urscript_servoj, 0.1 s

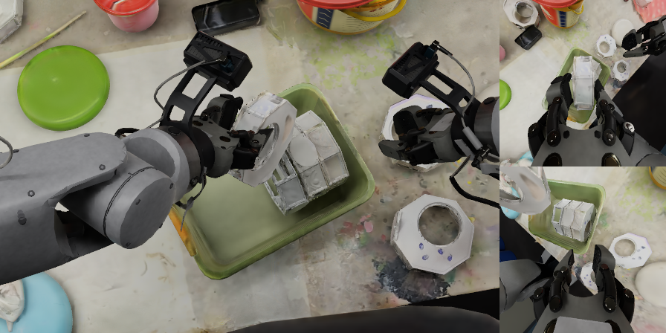R joints -44 -29 44 -104 -4 -8 62, 424 -187 194, 22 58 -79, 64 -69 -33, 35. L joints -11 -47 17 -115 -20 27 -20, 433 5 263, 43 -56 -71, -59 -77 24, 37. Camera 188 24 1027, 25 -2 -97, -8 -100 0
servoj([-0.7656, -0.5022, 0.7761, -1.8095, -0.0758, -0.1420, 1.0792]) # right
rq_move(180) # right
servoj([-0.1839, -0.8187, 0.2970, -2.0081, -0.3438, 0.4714, -0.3422]) # left
rq_move(176) # left

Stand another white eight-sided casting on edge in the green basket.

servoj([-0.8192, -0.4086, 0.7772, -1.8849, -0.0929, -0.0987, 1.0464]) # right
rq_move(179) # right
servoj([-0.1544, -0.8745, 0.2514, -2.0558, -0.4422, 0.7126, -0.2916]) # left
rq_move(255) # left
